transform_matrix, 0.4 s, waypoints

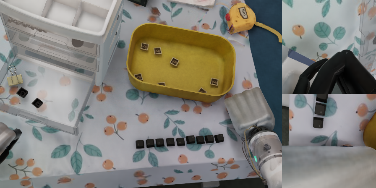R 310 -333 7, 3 -1 -100, 97 25 3, 24, tips -11 98 112, -27 120 138, -27 80 81, -39 88 64, -56 85 55. L 258 165 33, 5 -36 -93, 78 -57 26, 0, tips 1 100 105, 23 106 135, 24 80 83, 37 88 66, 53 88 56. Camera 2 9 866, 41 -13 -90, -7 -99 11
right matrix: -0.252 0.967 0.034 0.310 0.968 0.252 -0.007 -0.333 -0.015 0.031 -0.999 0.007; gripper: 0.024; thumb: -0.011 0.098 0.112; index: -0.027 0.120 0.138; middle: -0.027 0.080 0.081; ring: -0.039 0.088 0.064; little: -0.056 0.085 0.055
left matrix: 0.625 0.779 0.046 0.258 0.739 -0.572 -0.356 0.165 -0.252 0.256 -0.933 0.033; gripper: 0.000; thumb: 0.001 0.100 0.105; index: 0.023 0.106 0.135; middle: 0.024 0.080 0.083; ring: 0.037 0.088 0.066; little: 0.053 0.088 0.056

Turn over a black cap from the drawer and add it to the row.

right matrix: -0.255 0.966 -0.037 0.309 0.930 0.255 0.265 -0.336 0.266 0.033 -0.963 0.007; gripper: 0.032; thumb: -0.010 0.098 0.112
left matrix: 0.626 0.779 0.045 0.258 0.738 -0.572 -0.357 0.165 -0.252 0.257 -0.933 0.033; index: 0.023 0.107 0.135
